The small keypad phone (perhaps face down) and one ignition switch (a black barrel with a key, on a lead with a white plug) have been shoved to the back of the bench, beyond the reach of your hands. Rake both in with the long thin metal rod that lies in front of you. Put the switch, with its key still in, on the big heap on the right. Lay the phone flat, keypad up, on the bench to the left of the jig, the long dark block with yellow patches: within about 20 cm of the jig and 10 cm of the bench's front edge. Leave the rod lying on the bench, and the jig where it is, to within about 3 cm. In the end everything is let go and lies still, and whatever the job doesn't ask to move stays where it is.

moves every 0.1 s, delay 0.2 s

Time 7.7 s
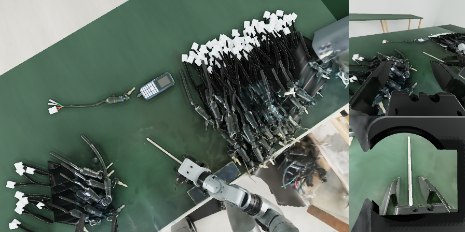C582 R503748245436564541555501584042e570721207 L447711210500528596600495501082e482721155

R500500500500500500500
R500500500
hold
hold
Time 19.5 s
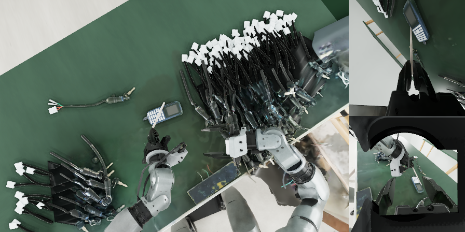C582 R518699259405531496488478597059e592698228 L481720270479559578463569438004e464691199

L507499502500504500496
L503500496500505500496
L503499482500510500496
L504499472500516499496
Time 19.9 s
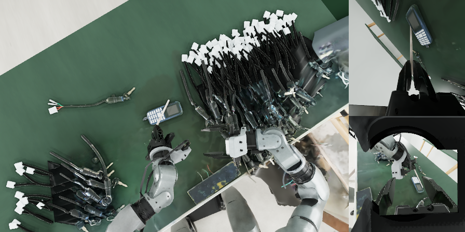C582 R518699259405531496488478597059e592698228 L484720272481559579460569439004e465691199

L504500465499518499496
L507500464499519498496
L504500466499516498496
L501500467500514498496
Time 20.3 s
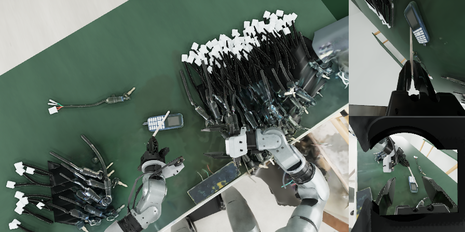C582 R518699259405531496488478597059e592698228 L481720262492559581451568445004e458688189

L502500475500511497496
L503500482499508497496
L506491493499504497496
L505483498
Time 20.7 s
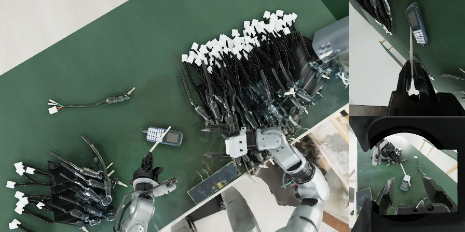C582 R518699259405531496488478597059e592698228 L480719252503558581444568453004e454682176

L505477502
L503476502
L503486501
L501495500
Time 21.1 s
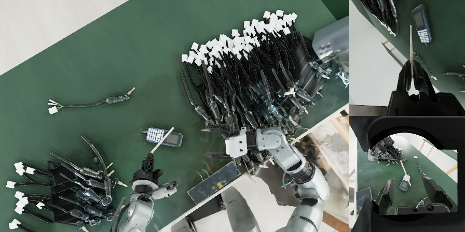C582 R518699259405531496488478597059e592698228 L481713252506558581444569455004e454679175

hold
hold
hold
hold
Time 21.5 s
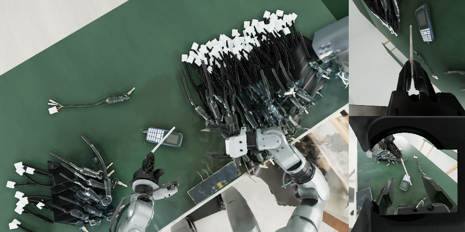C582 R518699259405531496488478597059e592698228 L482710252507559581444569454004e454678175

hold
hold
hold
R495510502498502497500 L491498509500494500496
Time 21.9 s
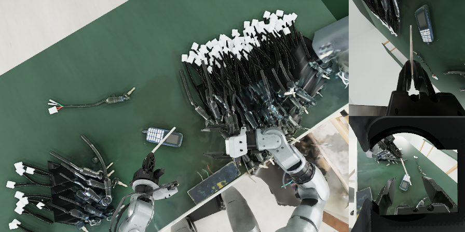C582 R518699259405531496488478597059e592698228 L482710252507559580444569454004e454678175

R490521503496505494500 L482495518500488500496
R481540506493510488508 L466493532500477500496
R475552507491513484508 L454492540500469501496
R471559507490514482510 L449496541500467501496
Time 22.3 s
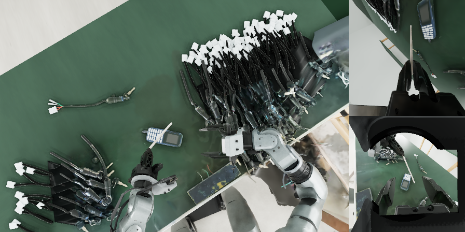C582 R516703260406535498492483598061e590699229 L479709256501559580449569449004e455679179

R473563508490514481506 L448500537500468502496
R476562509490514480507 L453503531500472502496
R478559509491514481505 L458503527500475502496
R484546507494511485505 L464504522500479502496
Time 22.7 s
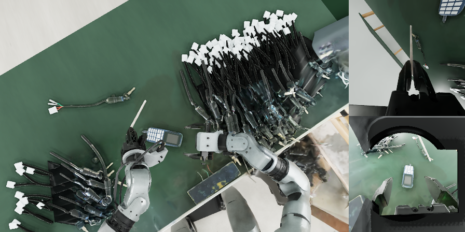C582 R507719261413550506504494600072e581702232 L466709269476560576467569435004e458682192

R490533505497507488500 L468503520500482502496
R496516504500503493500 L475500514501487503496
R498506502501501497500 L482498509501491503496
L490497504501496502496
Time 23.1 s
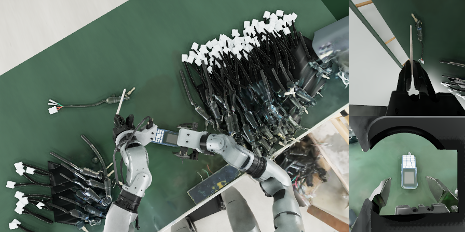C582 R500736263426566511518503598078e570705233 L454711279456561566486568428004e466684203

R497499500 L496496503
R497499499 L499495502
R497499499 L500495502
R498499499 L501495502
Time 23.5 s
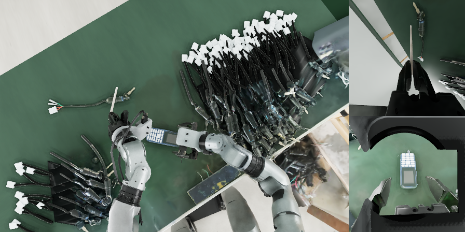C582 R500738264427567512519503598078e569705233 L451712280452560564490568428004e468684205

R498499499 L501495502
R498498500 L500497501
R499499500
hold
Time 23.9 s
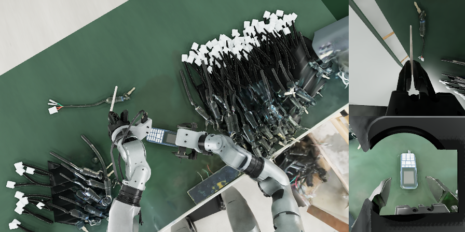C582 R500738264427567512518502598078e568705233 L451711280451560564489569428004e468684205

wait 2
R495504501499499497500
R489509503499499494500
R488518504498499493500
R490524504498500492500
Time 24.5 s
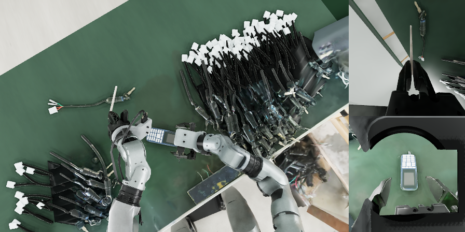C582 R498737264427568512517501599078e567704233 L451711280451559564489569428004e468684205

R495524504499500495500
R498522503500501497500
R500516503
R500512501
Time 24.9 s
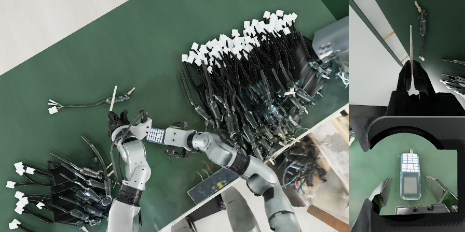C582 R494744265432573510516502599078e560703234 L451711280451559564489569428004e468684205

R502507501500500499460
R501504500500500499460
R501503499499500499460
R502502500499500499460
